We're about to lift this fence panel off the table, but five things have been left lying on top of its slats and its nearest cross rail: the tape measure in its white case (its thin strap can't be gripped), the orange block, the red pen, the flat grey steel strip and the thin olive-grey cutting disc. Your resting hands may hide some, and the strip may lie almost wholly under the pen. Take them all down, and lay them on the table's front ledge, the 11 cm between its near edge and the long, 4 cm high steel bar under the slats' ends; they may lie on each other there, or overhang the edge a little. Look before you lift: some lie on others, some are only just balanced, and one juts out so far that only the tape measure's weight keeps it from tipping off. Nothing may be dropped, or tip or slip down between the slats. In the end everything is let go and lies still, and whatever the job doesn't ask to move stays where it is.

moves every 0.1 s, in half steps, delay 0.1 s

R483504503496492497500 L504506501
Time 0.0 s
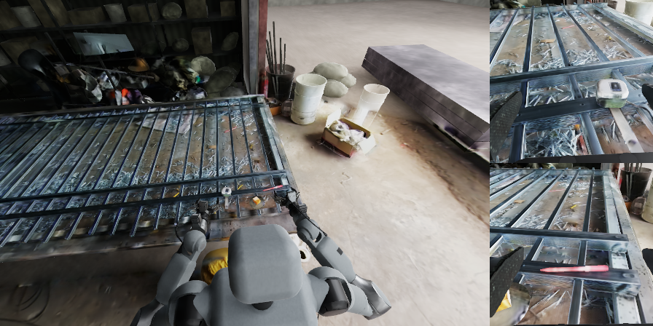C546 R542735424478525594597499523101e615748288 L436737415506528596600499495101e392750267

R468508508493484495500 L508510501498498500500
R452512515491476492500e542450559 L514520503496498499493e478484520
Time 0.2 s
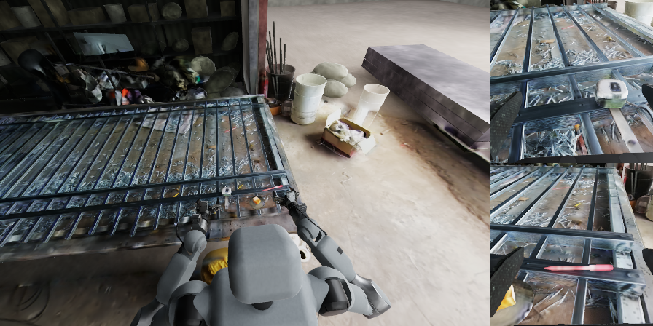C546 R539735424474527593596498527101e616746290 L437738415505528596600499495101e392749268

R439516519489470492500e547436574 L517522505496498501493e471476527
R437516523488468490500 L521532508493498503488
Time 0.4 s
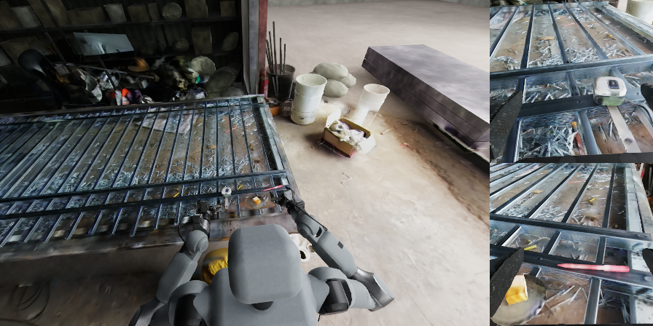C546 R533737426465531589593498537101e619742296 L438739415504529596600498496097e391749269

R437518523486468489500 L527536507492498500491
R439516523488468490500e511452583 L527538507492496500487e499500536
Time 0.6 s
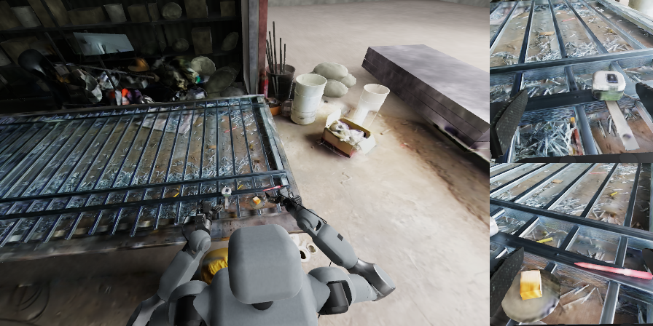C546 R526739427456537582587496549101e621738304 L440743416503532595600499497091e390748272

R438516525488468490500e510444585 L529536509494496501491e493494539
R442516526488470490500 L529536509493498503488
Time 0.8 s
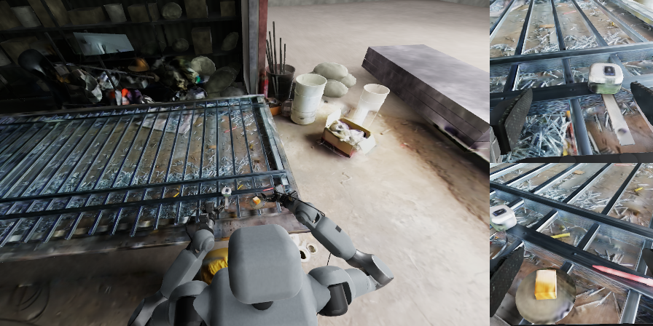C546 R519741429447542574580496559101e622734312 L443746416501534594600499499083e391749275

R439516523488470490500 L529538507492496500492
R439516523488468490500e493430592 L525534507492496500489e504502535
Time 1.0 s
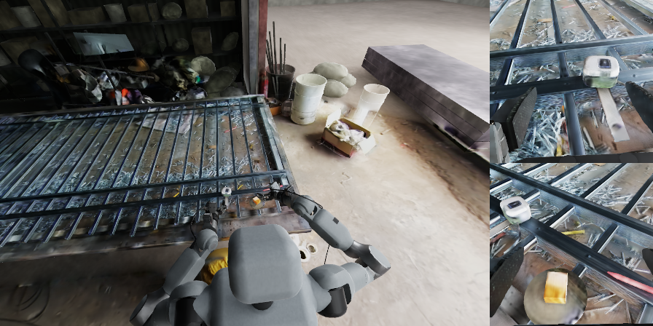C546 R512742430441547565573497569101e621729320 L446750417500537593600500500077e392750278

R443518524486468489500e487424591 L525532507494498501493e493492537
R448518529488470490500 L521528508496498501491
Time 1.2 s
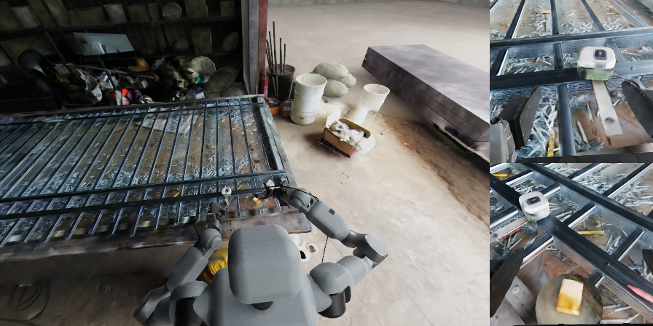C546 R504744431434552554563498578101e620723329 L448754418499539592600499502071e393751282

R444520526488470490500 L521530506494498501494
R443522524490476486494e456438583 L517524505496498501491e499496528
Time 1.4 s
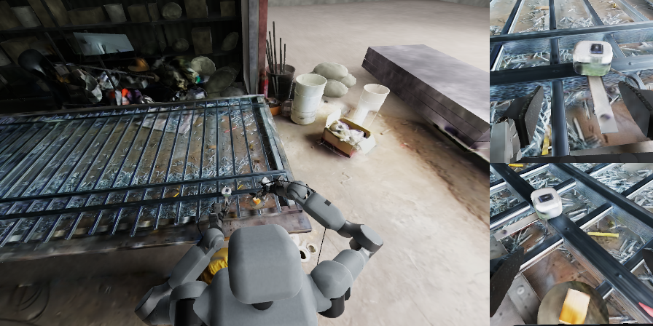C546 R498746433430557544553500585101e616717338 L450757418498541591600500502066e393751284

R444520528495482483494e450432580 L513518507498498500494e490488531
R447518521497484485495 L509516504498498502500
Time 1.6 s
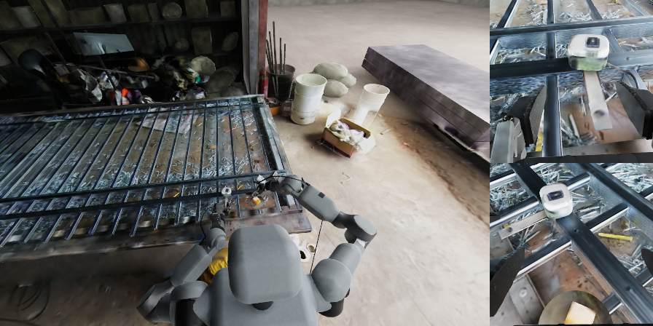C546 R492748435430561536546500589098e612712346 L452759419497542591600500503061e394751286

R447520521495484485493 L509516504496498501495
R445526520493482482494 L511516504496498501495e498494524
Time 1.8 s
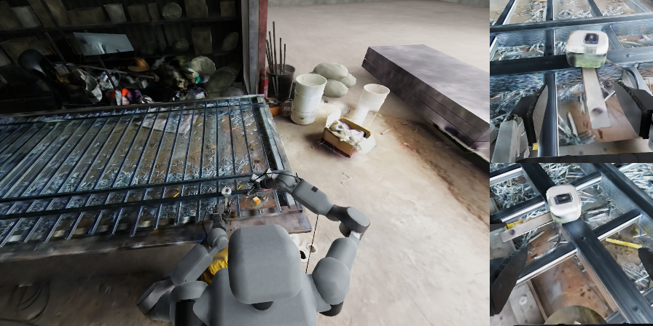C546 R486750436431566530540500592095e606707353 L453760419496543590600500504059e393750288

R452518519497484485495e437442555 L509512504e489486526
R455518522497486485494e434438551 L509510504
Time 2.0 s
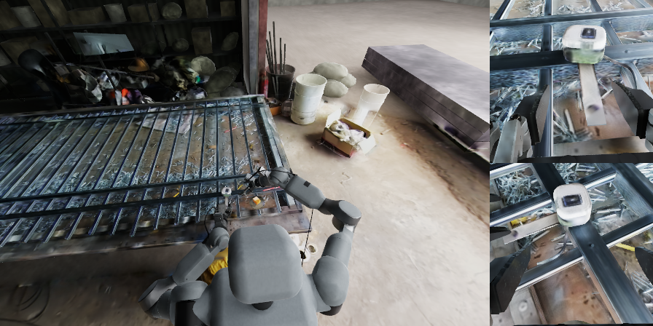C546 R480752437432570524533500594091e599703359 L454762419496544590600500505056e393750290

R457522522497484483495 L507514503498498500500
R464514518498488487500 L506510503
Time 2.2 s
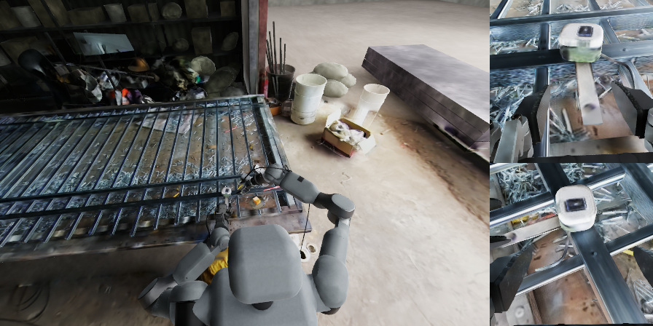C546 R475754438435574519527500596088e593697364 L455763419495544589600500505055e393749292

R476512518498492491495 L506508503498500500495e492488521
R479514516498492491500e449458523 L504508503498500502495e488484522
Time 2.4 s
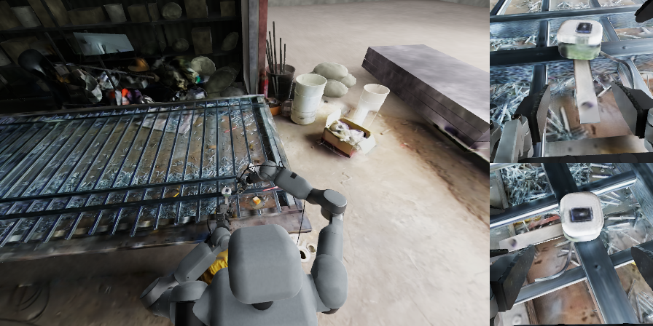C546 R471755439437576515523500597085e586694368 L456764419495545589600500506055e394750293

R473512511498492491500e447452521 L501506504
R492506513500496492500 L504504503
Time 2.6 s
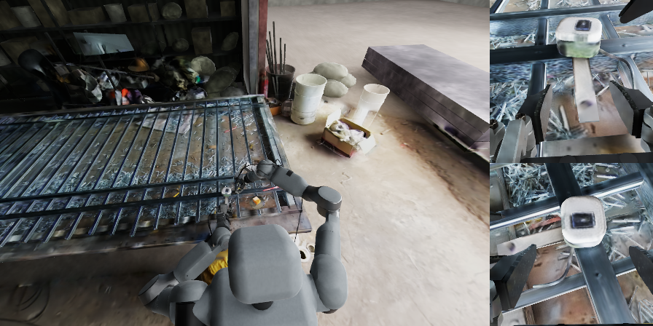C546 R468757440438578512519500598083e581691370 L456765420495546589600501506051e393748294

R495506513501498496500 L502504502
R490506508499496496500 L502504502498498500500e493490515
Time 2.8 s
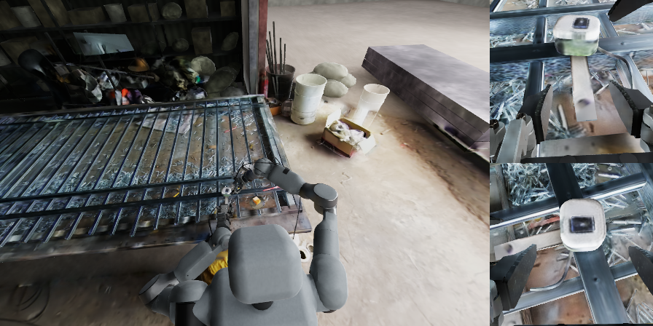C546 R467757441440579511518500598082e577688371 L457765420495546589600501505051e393748295

R485506503499494496500e466472510 L502504502e492488519
R486502508501496496500e468468508 L501500504
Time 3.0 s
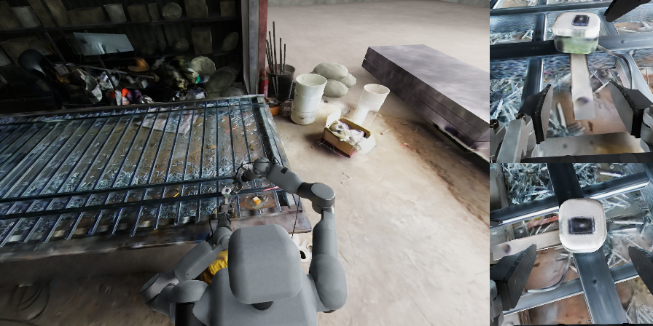C546 R465758441440580509516501599082e574687372 L457766420495547588600500506051e392748296

R500504510
R497504507499498496500 L500504500
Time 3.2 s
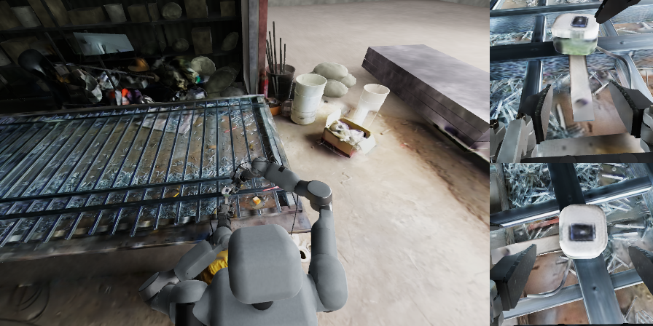C546 R464758442442581508515500599082e571684372 L457766420494547588600500506051e392747297

R491504504 L502504502
R491502506500498498500 L502504502e495490513
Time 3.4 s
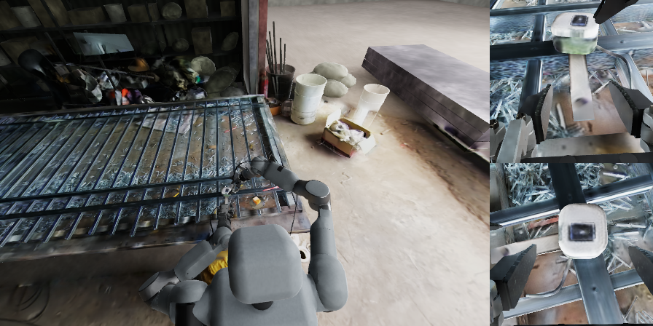C546 R463759442442581507514501599082e570684373 L457766420494547588600500506051e392747297

R499502504e487484502 Le493490513
R501500504e494484501
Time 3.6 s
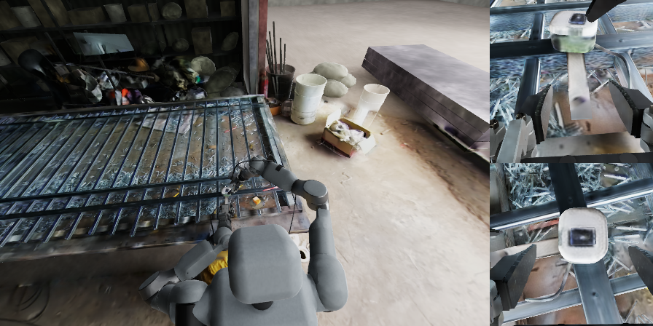C546 R462759442442582506513501599082e568683373 L458766420494547588600500506051e392746298

R505500505
hold
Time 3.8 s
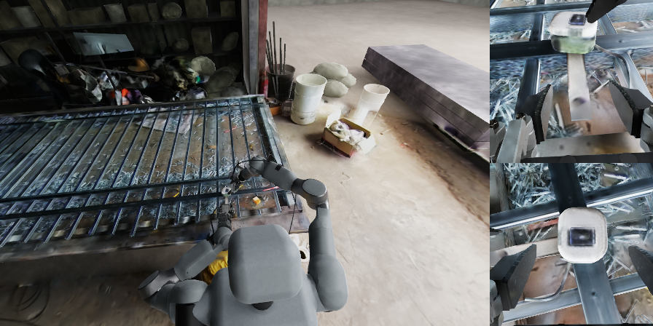C546 R462759442443582506513501599082e567682373 L458766420494547588600500506051e391746298

hold
hold
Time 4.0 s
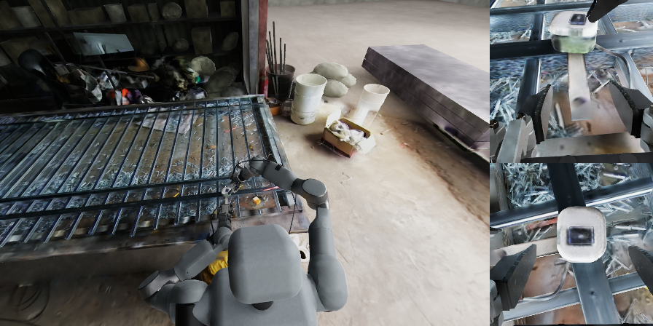C546 R463759442443582507513501599082e567682373 L458766420494547588600500506051e391746298

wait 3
R492512500 L500506508
R484522501 L501512516
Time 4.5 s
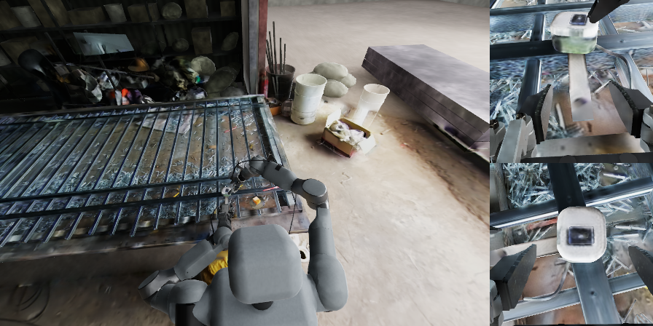C546 R462759443443582507513501599082e567682373 L457767420494547588600501506051e391746299

R480530498 L502512521500500500495
R482528499500498500500 L501510518500500500495
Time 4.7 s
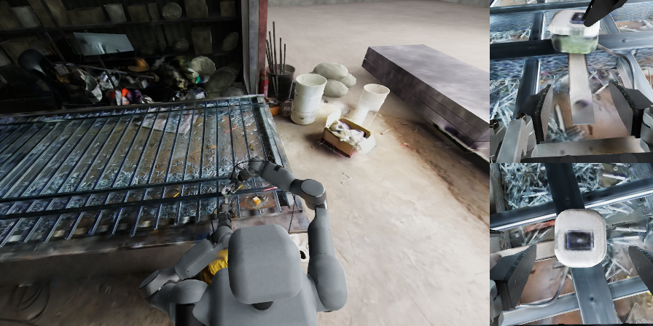C546 R460761443443582507513501599082e565683373 L457768422494547588600501506050e392746299

R488524500 L501508516
R494514499e486494501 L502504509
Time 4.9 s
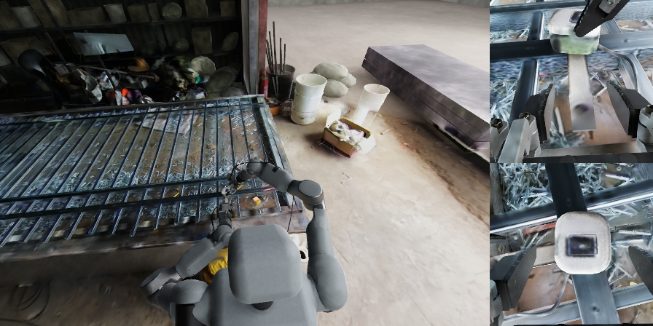C546 R459764443443582507512500599082e564684374 L457769424494547588600501507047e392746300

R496512499498498500490e486492501 L503502507500500500494e496492511
R495512503500498498490 L502502509500500500494e496492511
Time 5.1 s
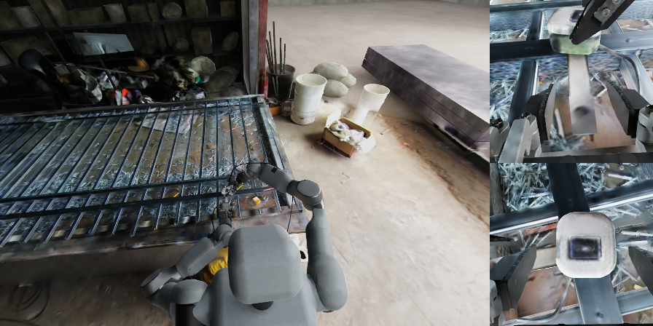C546 R458765442442581506512501599081e563684374 L457769425494547588600500507046e393746301

R493514503500500498493 L498504510
R494514499 L499504506
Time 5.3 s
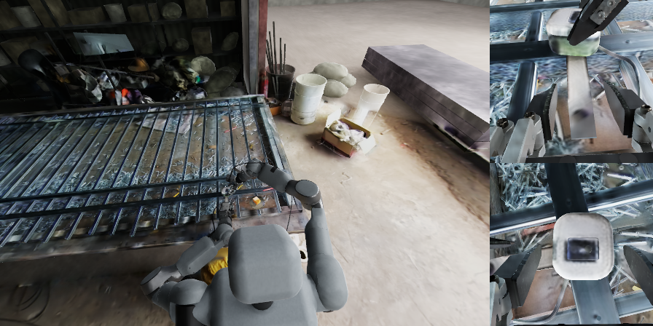C546 R457766443443582506512501599074e561684374 L457770426494547588600501507042e392745302

R494512499500500500495 L503504507
R494512501500500500495 L504504509
